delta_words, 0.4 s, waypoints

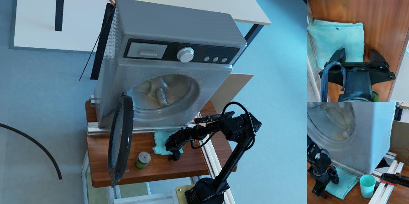R 359 902 504, -4 99 15, 24 15 -96, 50. Camera 918, 24 75 61, 95 -31 0

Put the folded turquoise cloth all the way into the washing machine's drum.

R down 4 near 1 tipaway 0 close 50
